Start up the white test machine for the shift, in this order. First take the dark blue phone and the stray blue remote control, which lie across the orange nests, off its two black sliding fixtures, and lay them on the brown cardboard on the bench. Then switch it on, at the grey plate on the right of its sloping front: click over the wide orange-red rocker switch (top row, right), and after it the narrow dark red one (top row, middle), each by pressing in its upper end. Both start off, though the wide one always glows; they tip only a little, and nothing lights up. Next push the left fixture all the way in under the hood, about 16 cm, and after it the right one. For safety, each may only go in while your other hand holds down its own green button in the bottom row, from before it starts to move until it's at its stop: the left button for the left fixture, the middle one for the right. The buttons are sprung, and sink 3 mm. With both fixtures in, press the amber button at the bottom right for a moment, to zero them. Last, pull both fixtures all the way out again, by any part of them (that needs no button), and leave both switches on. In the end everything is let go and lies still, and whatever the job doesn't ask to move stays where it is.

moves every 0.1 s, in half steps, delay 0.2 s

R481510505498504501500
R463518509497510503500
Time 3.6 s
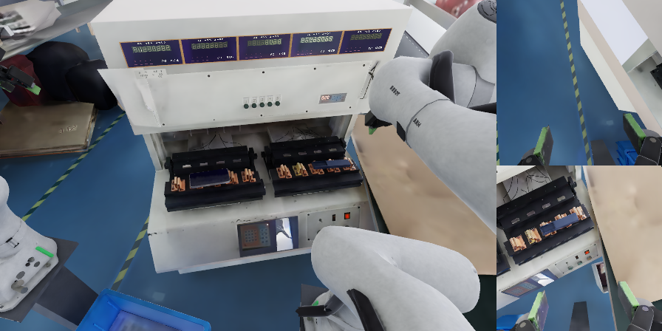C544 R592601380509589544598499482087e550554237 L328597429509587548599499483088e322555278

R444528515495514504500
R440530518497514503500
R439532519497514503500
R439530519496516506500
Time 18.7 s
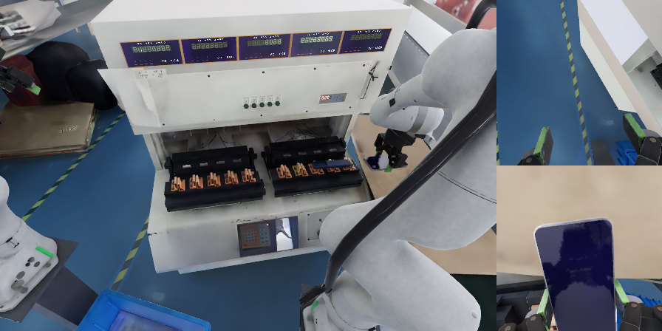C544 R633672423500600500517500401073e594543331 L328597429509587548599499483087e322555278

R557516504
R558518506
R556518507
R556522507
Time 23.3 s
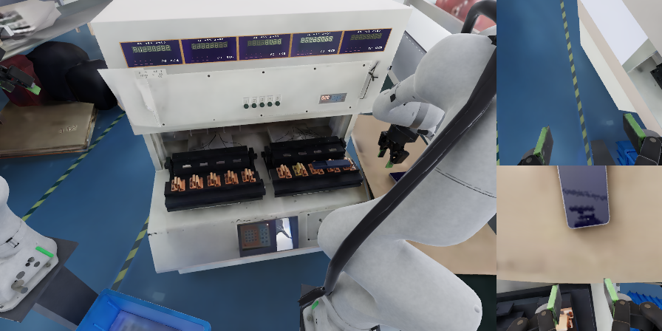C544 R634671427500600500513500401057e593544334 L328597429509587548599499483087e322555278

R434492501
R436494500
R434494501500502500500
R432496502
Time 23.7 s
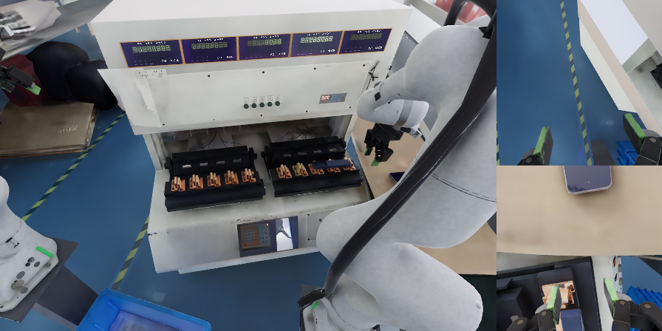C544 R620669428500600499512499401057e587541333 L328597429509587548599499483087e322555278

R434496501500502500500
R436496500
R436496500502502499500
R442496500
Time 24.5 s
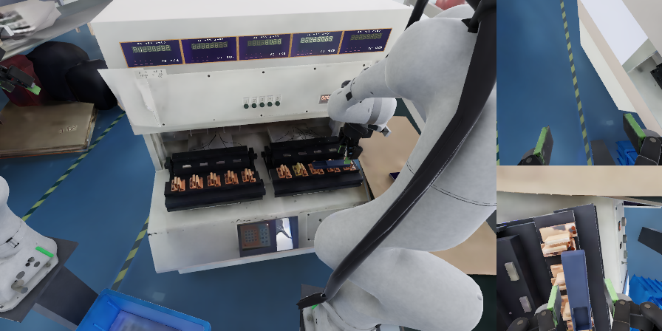C544 R594667429500600500511500401057e578537331 L328597429509587548599499483087e322555278

R474498499
R480498499
R482498498
R484498497
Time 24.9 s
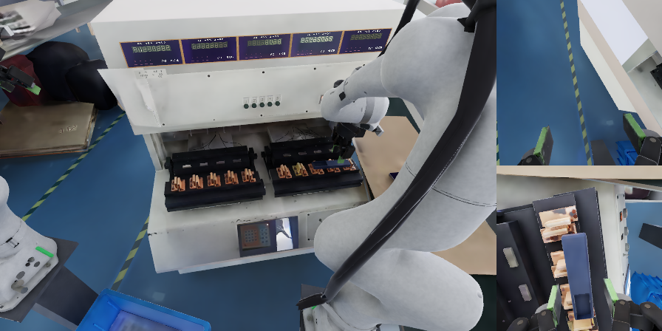C544 R588667430500600500510500401057e576537331 L328597429509587548599499483087e322555278

R484498497
R487500499500502500500
R487500499
R487500499
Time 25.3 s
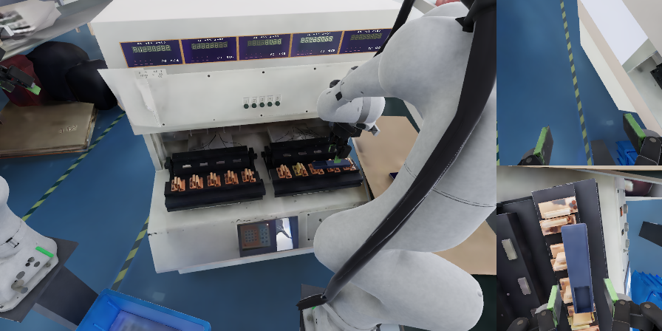C544 R585667430500600500510500401057e575536331 L328597429509587548599499483087e322555278

R485498499
R490498497
R497498497
R500500496
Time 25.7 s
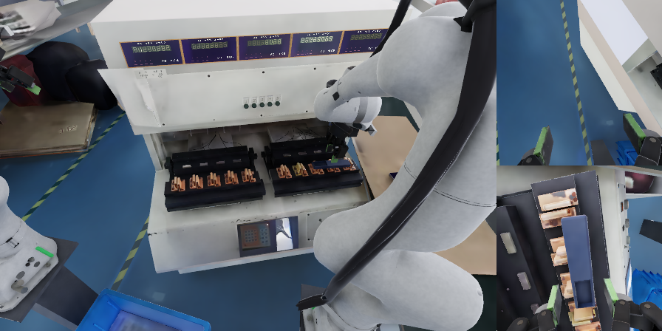C544 R583667430500600500510500400057e574536331 L328597429509587548599499483087e322555278

hold
hold
hold
hold
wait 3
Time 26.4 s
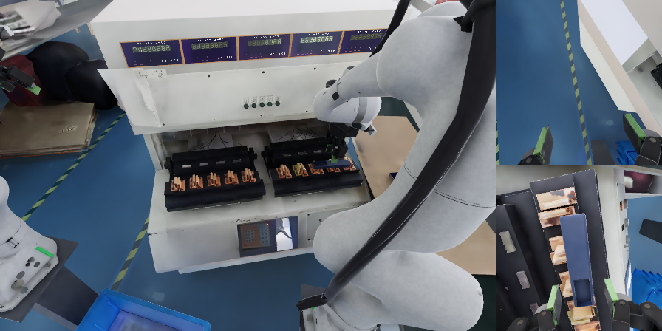C544 R582667430500600500509500400057e574536331 L328597429509587548599499483087e322555278

R501518502
R501536504
R502550506
R502550506
R501532504
R501520502
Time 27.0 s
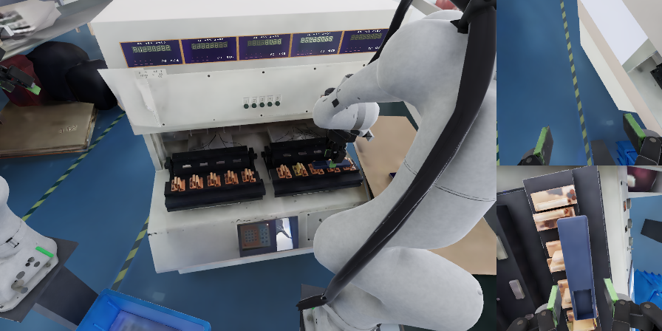C544 R583674430499600500509500400057e576538334 L328597429509587548599499483087e322555278

R501510502
R501510502
R501510502
R501510502
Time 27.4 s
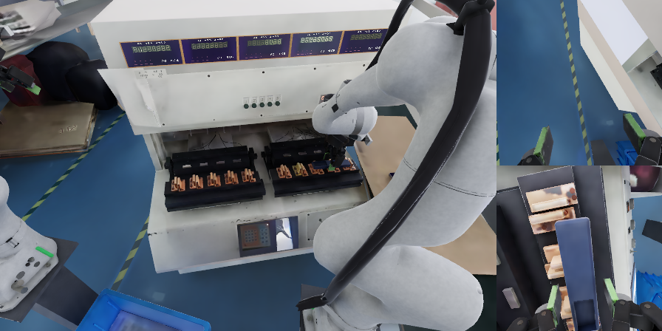C544 R583678430500600500509500400057e577540337 L328597429509587548599499483087e322555278

R499506503499500498460
R501504502499500498460
R501502504500500500460
R501502504500500500460
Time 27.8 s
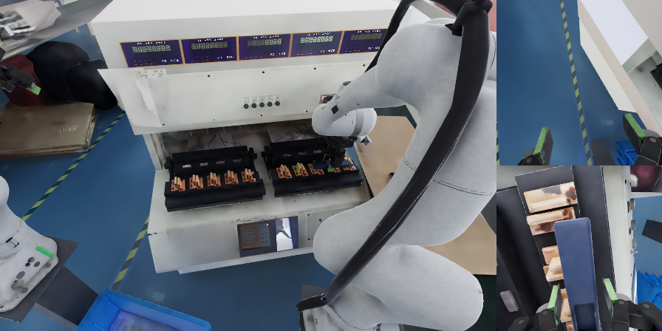C544 R583679430500600499509499400050e578540337 L328597429509587548599499483087e322555278

R501502502500500500463
R499502503500500500464
R500502500500500500464
R500502500500500500464
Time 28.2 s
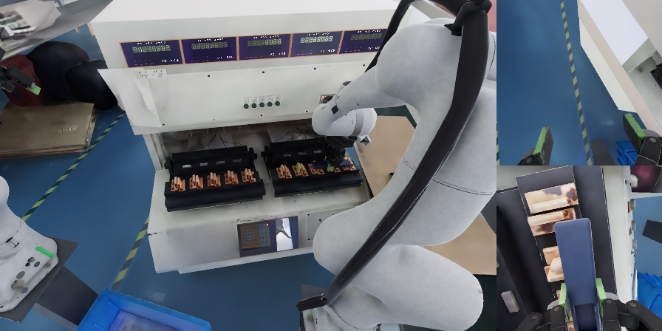C544 R583679430500600500509500400035e577540337 L328597429509587548599499483087e322555278

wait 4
R500488500
R500474500
R500450500
R499434498
R497456497
R499486496
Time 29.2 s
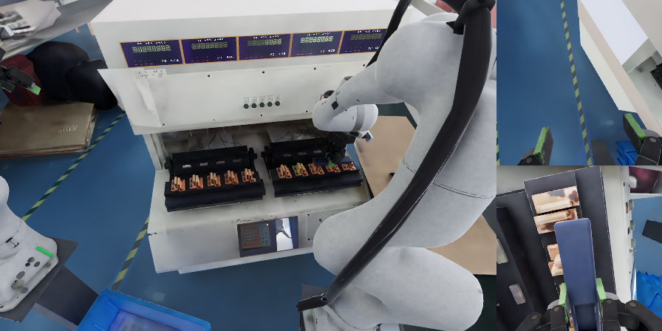C544 R583673430500600500509500400035e576539335 L328597429509587548599499483087e322555278

hold
hold
R500494500
R499496498
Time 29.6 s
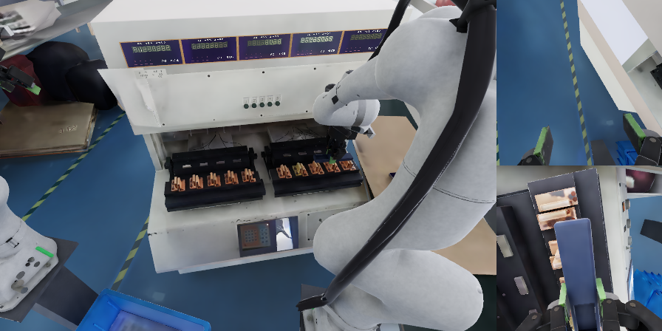C544 R583670430500600500509500400035e575537333 L328597429509587548599499483087e322555278

hold
hold
hold
hold
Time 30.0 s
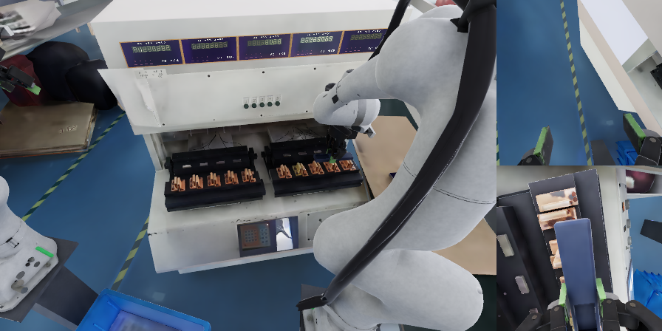C544 R583669430500600500509500400035e575537332 L328597429509587548599499483087e322555278

hold
R516500492500492500490
R532500482500484500490
R552500472500476500490
R557500468500472500490
R558502468503472501490
R558502468503470501490
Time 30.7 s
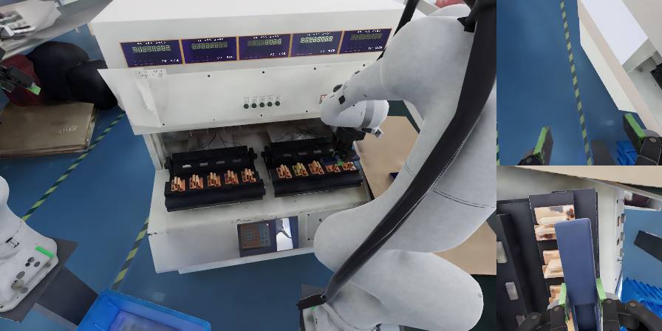C544 R590669426501600499523499403035e576536330 L328597429509587548599499483087e322555278

R557502468502470499490
R559500470500472500490
R559500470500472500490
R559502470501470502490
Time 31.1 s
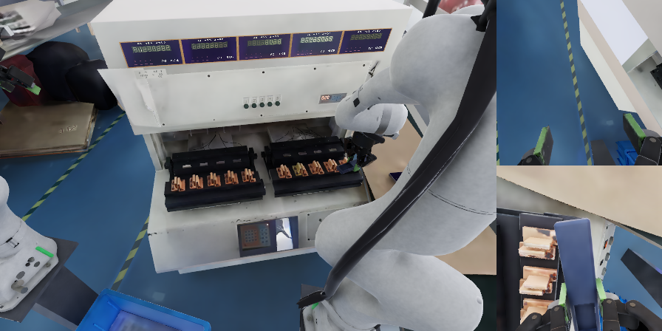C544 R603669418501600500544499410035e577535326 L328597429509587548599499483087e322555278

R557502468500470500490
R557500470502472499490
R558500468502472499490
R560502467500470500490
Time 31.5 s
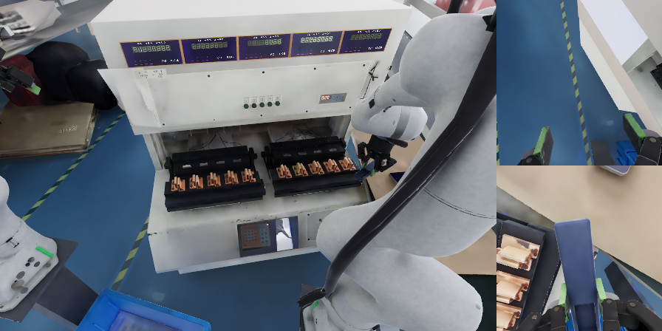C544 R615670412500600499563499422035e579534324 L328597429509587548599499483087e322555278

R559502470501470502490
R559502470501472502490
R559506470500472500490
R559508470500470500490
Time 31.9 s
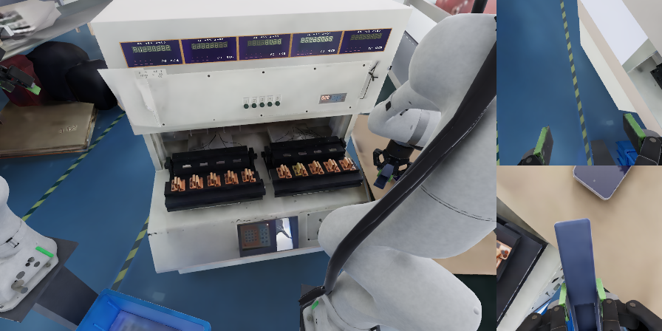C544 R628670404500600500578500438035e582534321 L328597429509587548599499483087e322555278

R558512472500470500490
R560516473500470500490
R559522474502470499490
R559524474502470499490
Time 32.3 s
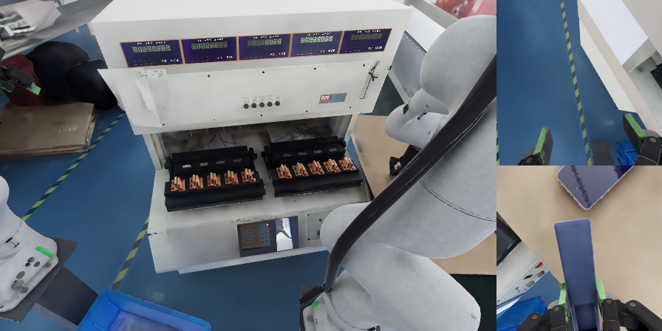C544 R640671397500600499590500457035e586535320 L328597429509587548599499483087e322555278

R559526470500470500490
R558528472500470500490
R554534478500472500490
R547536478500472500490
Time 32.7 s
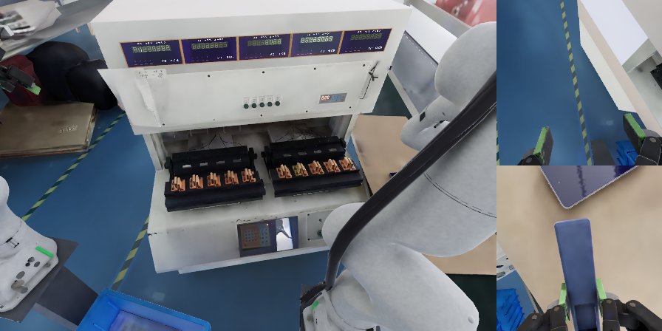C544 R652676391500600500598500478035e592537321 L328597429509587548599499483087e322555278

R535536485499476498490
R528536490501482497490
R518534496501492497490
R514532497
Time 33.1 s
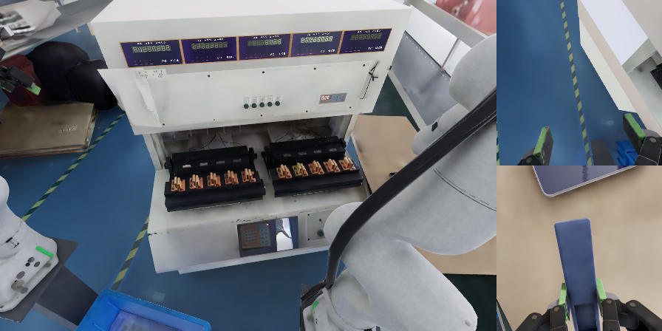C544 R660683386500600500600500497035e599541322 L328597429509587548599499483087e322555278

R510526498
R506522500
R504520500
R505518502
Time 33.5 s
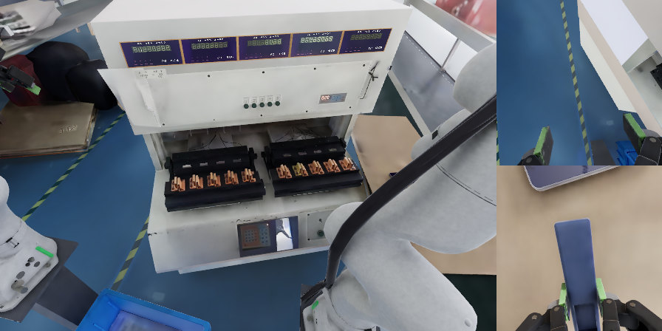C544 R662689385500600500600500499035e603544323 L328597429509587548599499483087e322555278

R505516502
R505516502
R503516501
R503514501
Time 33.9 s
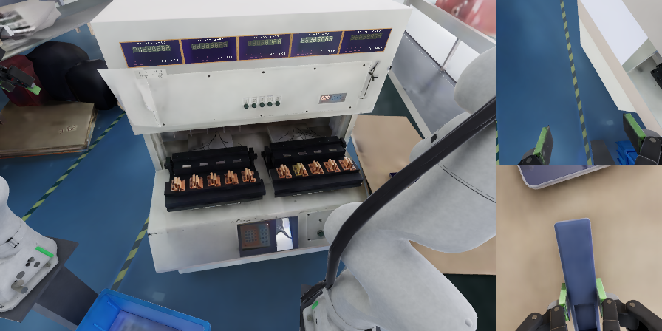C544 R662692385500600500600500498035e605545324 L328597429509587548599499483087e322555278

R503514503500500500522
R505512502500500500522
R503510503500500500522
R503504501499500498517
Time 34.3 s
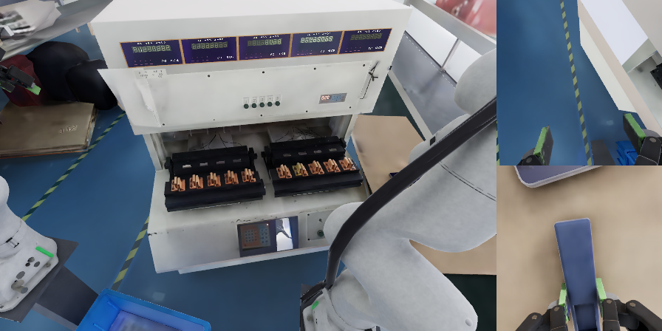C544 R662694385500600500600500498037e606547325 L328597429509587548599499483087e322555278

R503502501499498498508
hold
hold
hold
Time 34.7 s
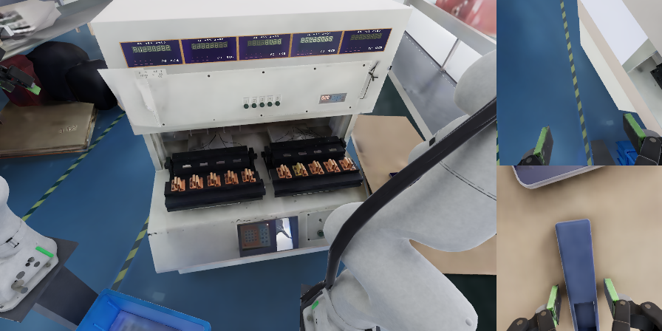C544 R662695385500600500600500499057e606547325 L328597429509587548599499483087e322555278

hold
hold
hold
hold
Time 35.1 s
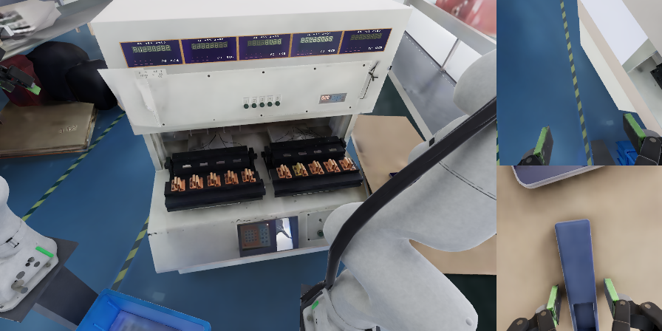C544 R663695385500600500600500499057e606547325 L328597429509587548599499483087e322555278

hold
R500484500 L518506491498504501460
R500468500 L536514482496510501460
R493446498500496496500 L555520471496512501460
R485440495502492493500 L558522468496514501460
R467446493502488489460 L560522467496514501460
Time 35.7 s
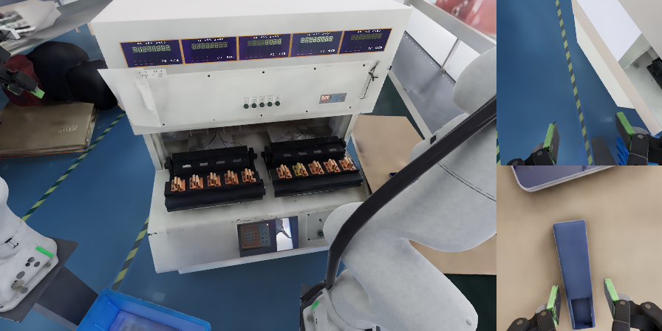C544 R663691386502600500600498500057e604545324 L333599427510588545598500479068e320556278

R457456493503486484460 L559522470496514501460
R444476493503486484460 L559522470496514501460
R440488488503488484460 L561524469496514501468
R442498487501488487463 L561524469496514500479
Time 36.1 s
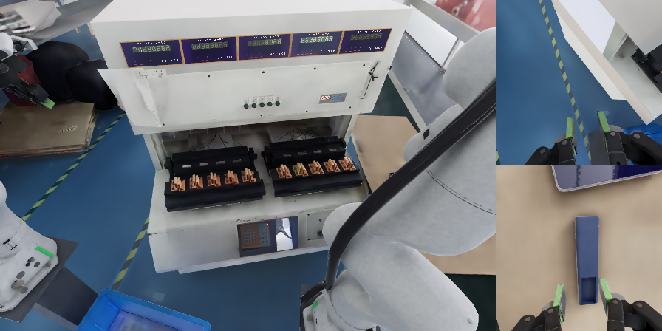C544 R657681386510599502599489509041e593538320 L345604420514590542595500468027e315560275

R441498490501488487472 L560524471496512501489
R443498489501490487481 L560524471496512501500
R441500490503490486490 L560524473496514501500
R441500490503490486500 L560526473496514501500
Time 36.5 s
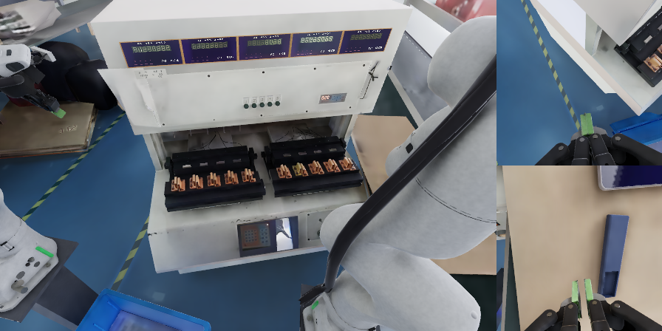C544 R644680384520598505596480518005e585534317 L358609414517591537591500458000e310561276

R443498489501490487500 L561526475496514501500
R445498490501490487500 L562528477500508500500
R443498491501490487500 L561528480503504497500
R442504492503488484500 L561530480505502496500
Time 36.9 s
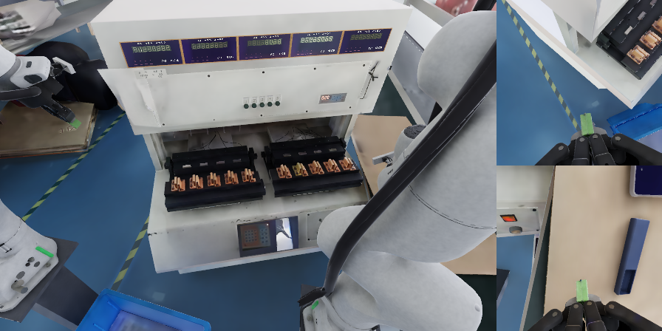C544 R632680383528595508592470525000e580532315 L371614408519593533586500449000e305560278

R444506493503488484500 L561530480505502496500
R448514498502488482500 L563530479505502496500
R451520501502486482500 L563530479505502496500
R456532508506488487500 L561530481505502496500
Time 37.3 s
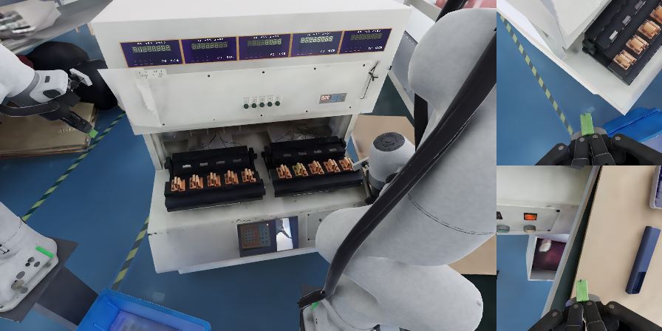C544 R619681382537592513586461533000e576531315 L383620403522591535585500447000e302559281

R463542509508490493500 L562532483505502496500e517474517
R478550517509490497500 L562534483505502496500e524470519
R482554521512492498500 L560532484506500498500
R491556522510494498500 L561532481505502496500
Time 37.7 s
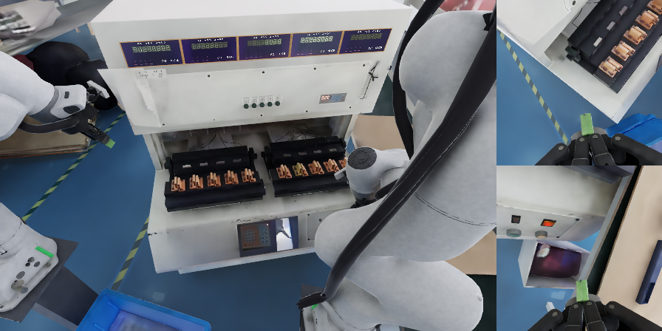C544 R610689383542588520579453539000e577533321 L396626399525589538584499446000e303554285

R497556520508494499500 L563532481505502496500
R499550520508494499500 L562532483505502496500
R501546519508494499500 L562530483505502496500
R502536516506496500500 L556526485505502496500
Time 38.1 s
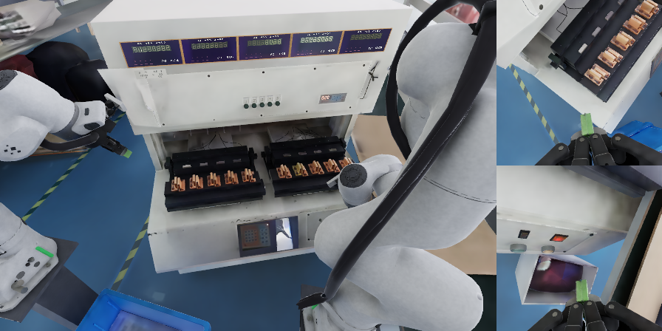C544 R608700387542587528577450540000e584539332 L408633395527587541583500444000e309547291

R501532515504496500500 L551526488
R502526512 L541520489504500499500
R502524510504498499500 L537518491504500499500
R499520509 L528514494503500497500
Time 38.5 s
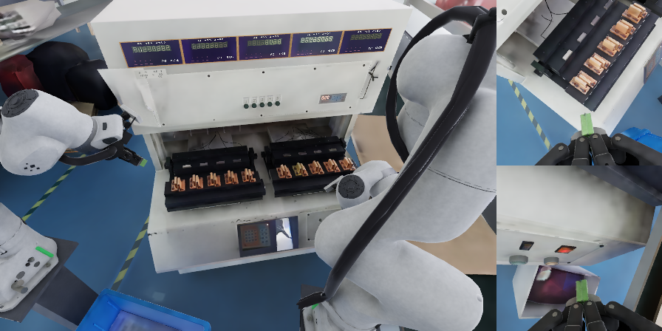C544 R608708390540586532576449541000e589545339 L419638392530585543582500443000e317541296

R500516506504498500500 L526512495503502497500
R502514506 L522510496e526498501
R503512508504498499500 L518510496e526502495
R500512506 L516506496
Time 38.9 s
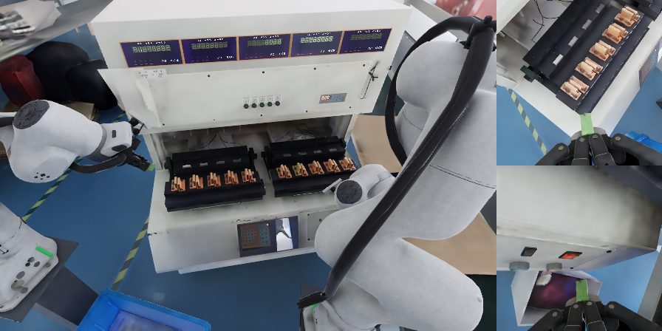C544 R608712391540585534575448541000e592549342 L425641390532584544582499442000e323539298

R498510507 L514506497
R500510506503498501500 L514508497502500499500
R501510508 L514506497
R501512504 L514506497
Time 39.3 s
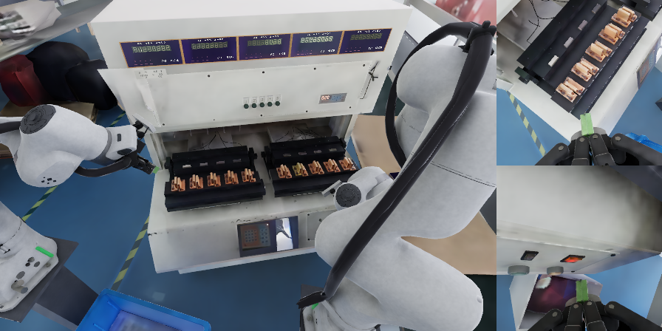C544 R608715392540584536574447541000e594551344 L428643389532584544582500442000e327539298

R502510506502500499500 L514506497
R500504504 L509504501
L504502500
hold
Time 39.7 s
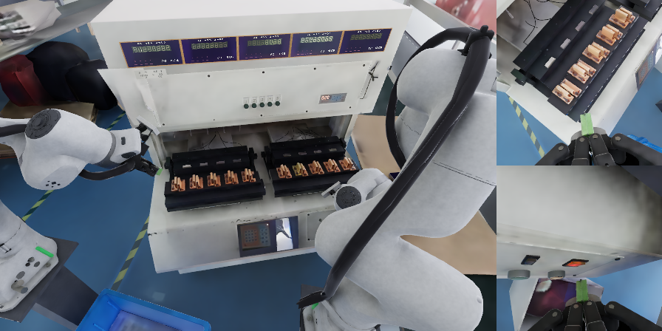C544 R608717393539584537574447541000e595553345 L430644389532583545582500442000e330539298

hold
hold
hold
hold
hold
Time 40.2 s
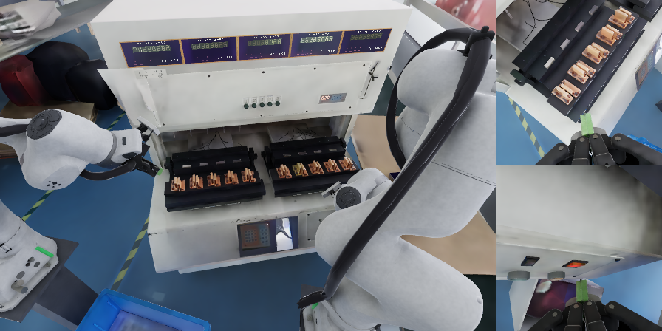C544 R608717393539584537574447541000e595553345 L431644389532583545582500442000e330539298

R500506504
R499512509
R499516513
R499514513
R498508511
R497506510
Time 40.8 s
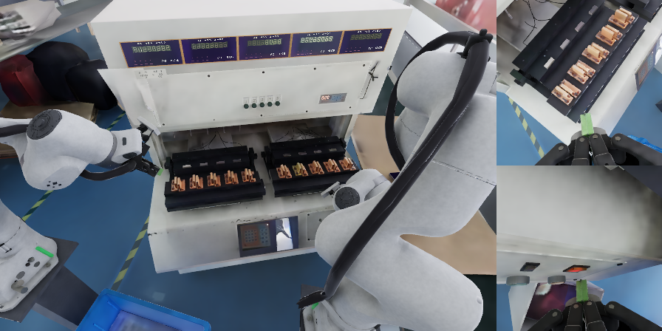C544 R608719394539584537574447541000e596555346 L431644389532583545582500442000e330539298

R497506510
R499508509
R498508507
R498508507
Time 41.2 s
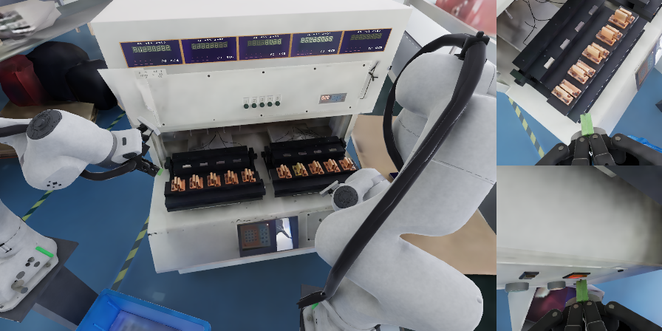C544 R608720396540584538574447541000e596556347 L431644389532583545582500442000e330539298

R496506508
R497506510
R497506510
R497506510
